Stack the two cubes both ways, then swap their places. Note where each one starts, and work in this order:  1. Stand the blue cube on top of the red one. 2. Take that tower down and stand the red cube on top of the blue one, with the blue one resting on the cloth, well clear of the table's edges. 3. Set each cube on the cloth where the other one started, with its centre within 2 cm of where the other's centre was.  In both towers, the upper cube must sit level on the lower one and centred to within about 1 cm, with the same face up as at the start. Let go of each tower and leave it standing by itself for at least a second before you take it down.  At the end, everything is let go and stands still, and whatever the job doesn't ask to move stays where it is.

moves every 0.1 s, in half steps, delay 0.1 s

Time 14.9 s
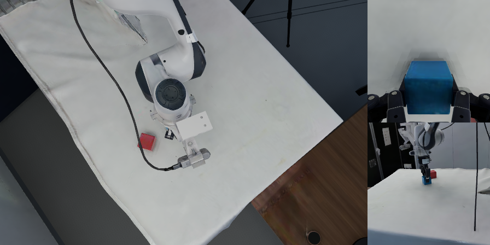C579 R495730293500600501473500404051e459586372

R500502497500500500538
R500488497500500500538
R499478499500500500529
R490456495500500500519
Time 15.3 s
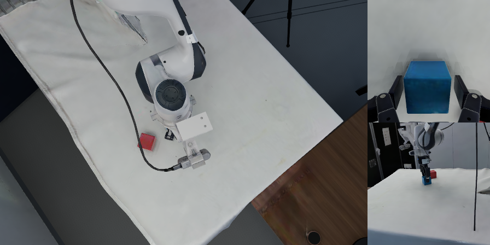C579 R495728293500600500473500404078e458585373

R482444492500500500510
R466450483
R459464475
R451484469
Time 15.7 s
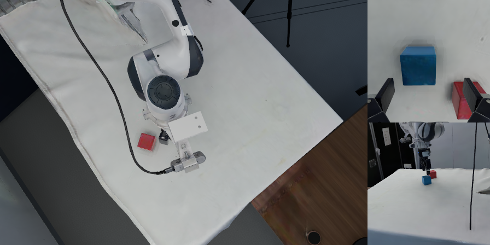C579 R489718289499600500472499404088e455581376

R451492466
R451500466
R459504469
R472504477
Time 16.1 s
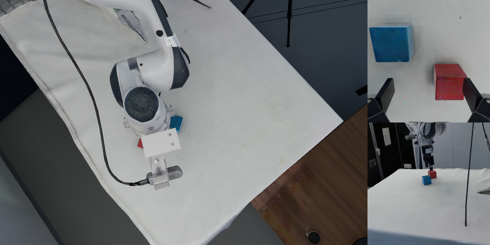C579 R478717282499600500472500404088e452582374

R480502483
R482504486
R481506488
R484506488
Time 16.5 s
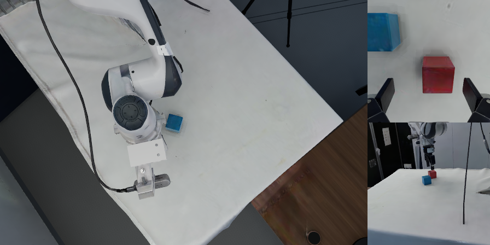C579 R473718279499600500472500404088e450583372

R489502491
R495500494
R493506495
R492510494
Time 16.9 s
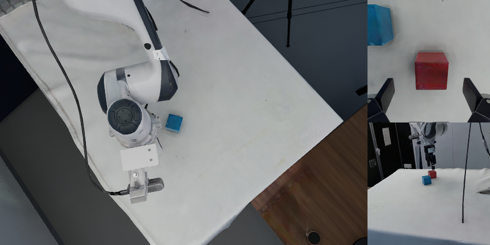C579 R472718277499600500473500404088e449584371

R492512494
R497506494
hold
hold
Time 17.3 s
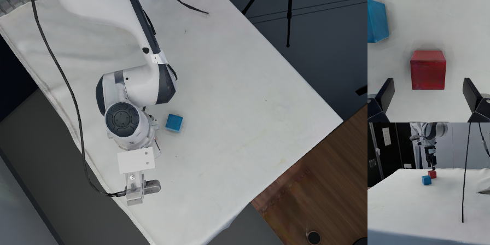C579 R470720276499600500472500404088e449585370

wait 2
R500512500
R500520500
R501534499
R500538497
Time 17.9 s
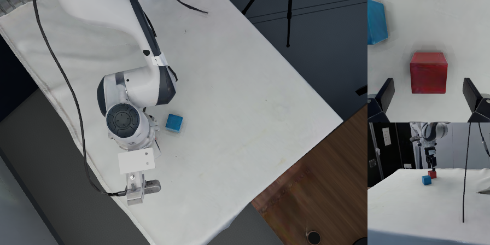C579 R471724277500600500473500404088e450587368

R500534497
R500528497
R499516499500502500460
R499512499500502500460
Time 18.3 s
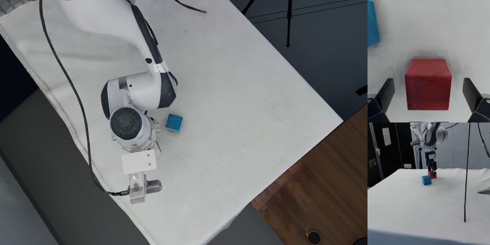C579 R471730277500600501472500404085e450590366

R500506500500500500460
R501502499500500500460
R501500499500500500460
R500500500500500500460
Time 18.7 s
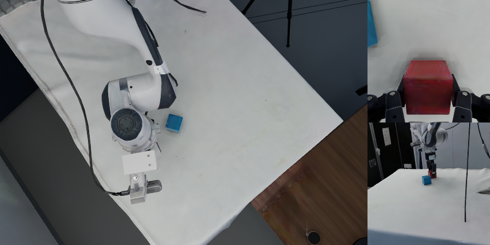C579 R471731276500600500472500404051e450591365

R499490501500500500460
R500478500500500500460
R504454504500500500460
R505440509
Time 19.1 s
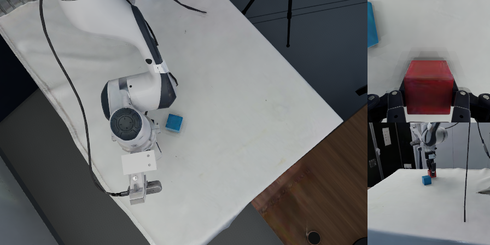C579 R471727276500600500472500404051e450589367

R513438515
R520446520
R531460526
R537466529
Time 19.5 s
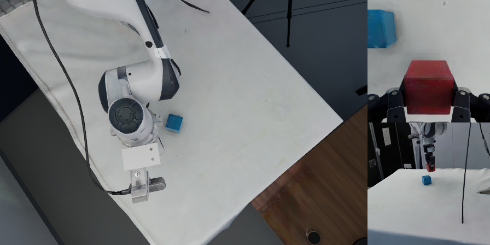C579 R475715279500600500472500404051e450583373

R541478533
R543486536
R543496536
R538500530
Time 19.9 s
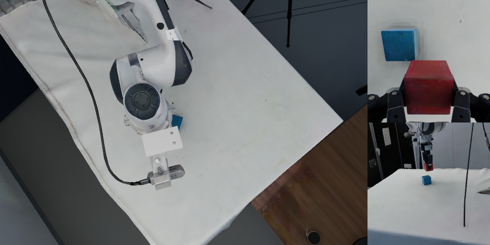C579 R485712286500600501472501404051e452579378

R527500521
R518500517
R515500514
R515502514
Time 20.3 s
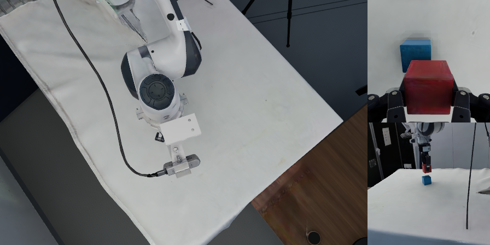C579 R490712290500600501472501404051e454578379

R515502511
R511500509
R505498506
R505502506
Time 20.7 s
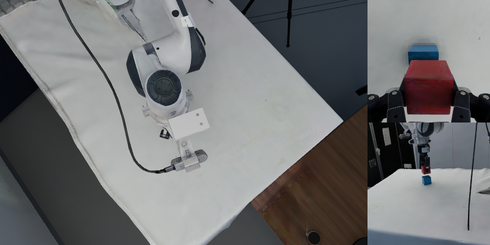C579 R493713292500600501472501404051e455578380

R507504507
R509506508
R504504504
hold
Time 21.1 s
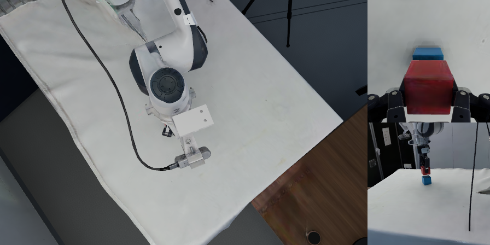C579 R495714293500600501472501404051e456578380

hold
hold
hold
hold
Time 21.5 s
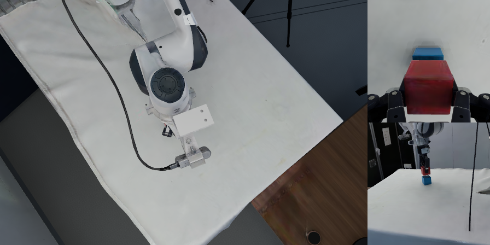C579 R494714293500600500472500404051e456578380

R500506500
R500514500
R501520501
R501520499
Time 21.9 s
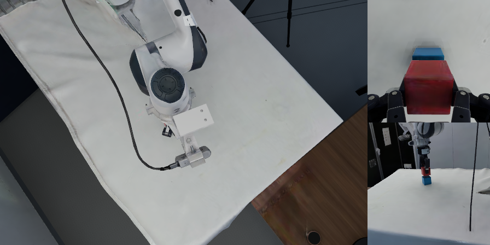C579 R494716293500600500472500404051e456579379

R501512499
R501508499
R501506499500498500538
R501504499500498500538
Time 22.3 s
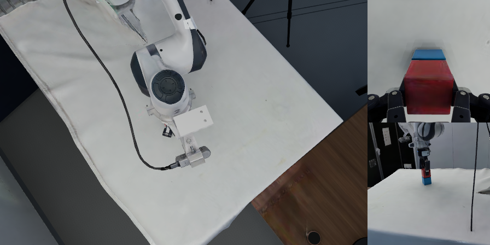C579 R494718294500600500473500404051e456580378

R501490499500500500538
R500476497500500500529
R500454500500500500520
R499442501501500499510
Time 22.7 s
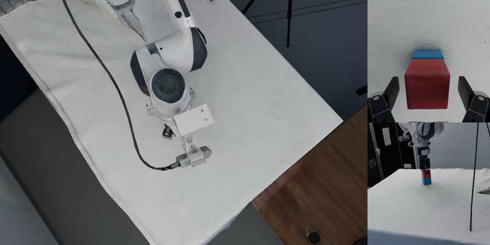C579 R494713293500600500473499404087e455578380

R500450503
R498468504
R501492504
hold
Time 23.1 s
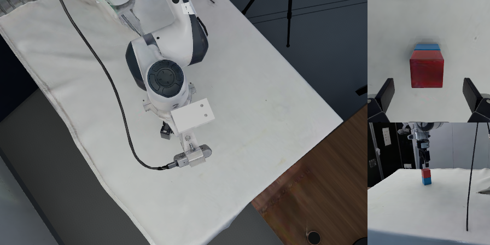C579 R494706293500600500473500404088e454575384

hold
hold
hold
hold
hold
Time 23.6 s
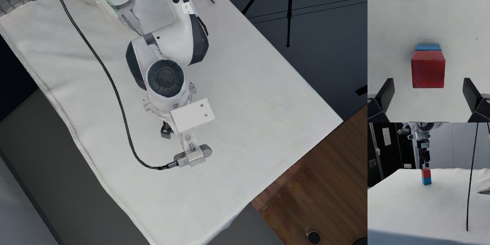C579 R494706293500600500473500404088e454575384

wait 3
R499510499
R499522499
R499540499
R500548497
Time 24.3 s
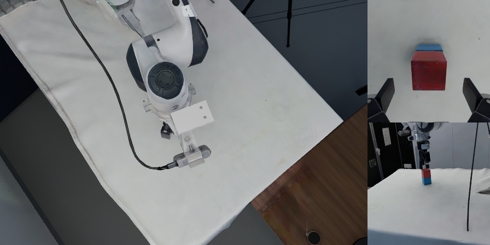C579 R494710294500600501473501404088e454577382

R499542499
R499532499
R499520499499500501460
R499516499499500501460
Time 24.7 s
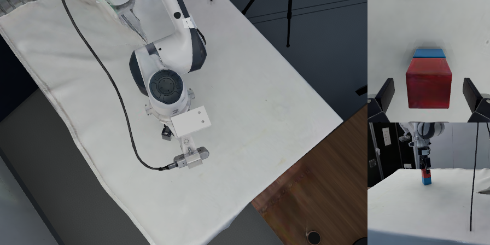C579 R494717294501600501473501404085e456579379

R500508497499500501460
R499502496499500501460
R497500497499500501460
R497502500499500501460
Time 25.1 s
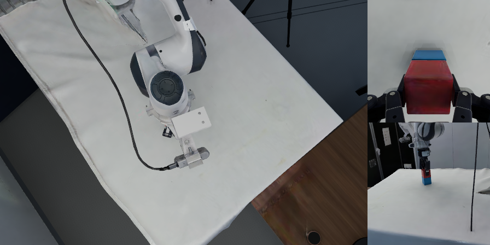C579 R494718293501600501473501404051e456580378

R505492503499500501460
R511480506499500501460
R534474517499500501460
R550476525
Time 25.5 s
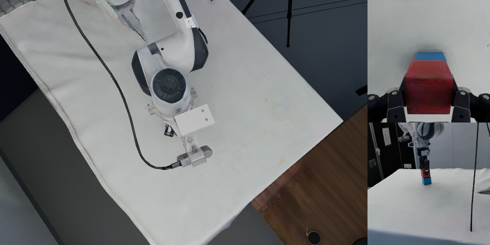C579 R497715295501600500473500404051e457579380

R562488530
R561494529
R557494524
R558496526
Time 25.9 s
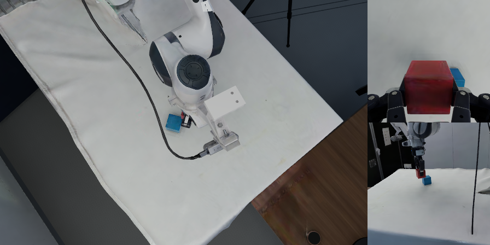C579 R511713301501600500473500404051e461578382

R561500526
R561504526
R558510523
R557514524
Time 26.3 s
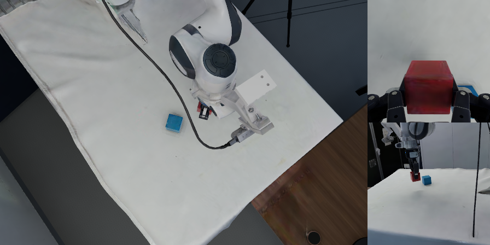C579 R524714307501600500473500404051e465580383

R551522521
R544526517
R529522509
R517522504
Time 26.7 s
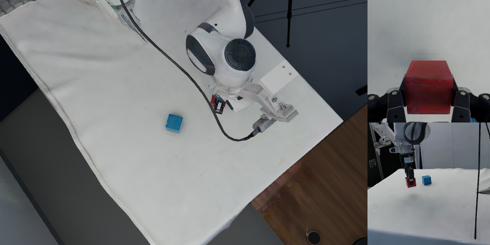C579 R534719312500600501473501404051e470583382

R511520501
R511522501
R510518502
R508514500
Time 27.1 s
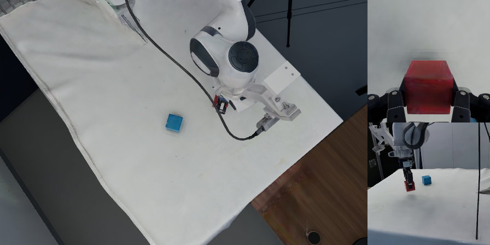C579 R536723313500600501473501404051e472585381

R504506499
R503510497
R500512497
R500516497
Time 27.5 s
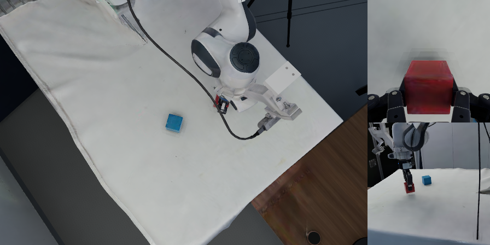C579 R537725313500600501473501404051e473586380

R500512497
R502504496
hold
hold
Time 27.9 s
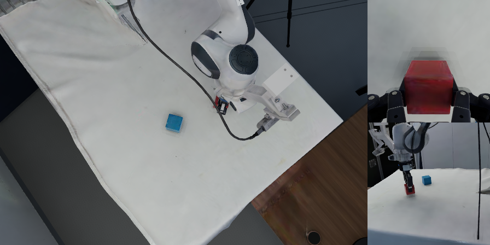C579 R537726313500600501473501404051e473587379

hold
hold
hold
hold
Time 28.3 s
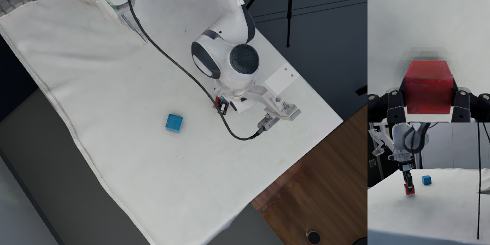C579 R537726313500600500473500404051e474587379

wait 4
R501508501
R503516503
R503520503
R503516500
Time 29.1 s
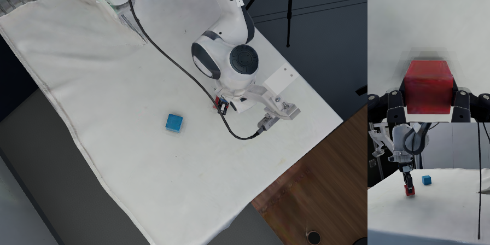C579 R537729313500600500473500404051e474588379

R501510499
R500508500
R500506500500500500538
R500504500500500500538
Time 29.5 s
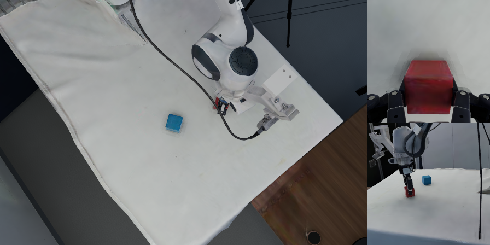C579 R537730313500600500473500404051e475589378

R499490499500500500538
R499474499500500500529
R488450495501500501520
R475440496503500500510
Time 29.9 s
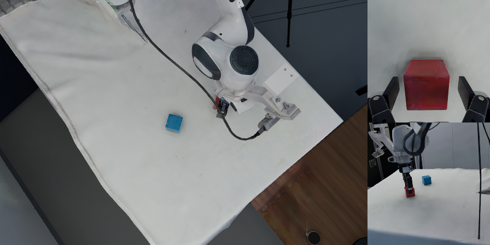C579 R537726312500600500473499404087e473587379

R458450486
R447466483
R440488481
R440494478
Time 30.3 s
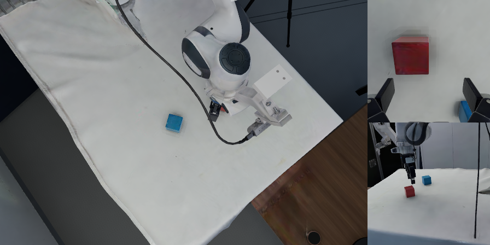C579 R526718308500600500472500404088e467582381

R439496477
R438498475
R438500475
R439500477
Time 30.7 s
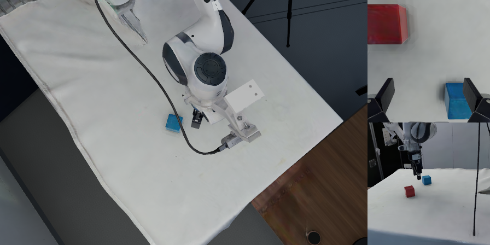C579 R513718302500600500472500404088e462581380

R442500477
R449500482
R464500487
R474502491
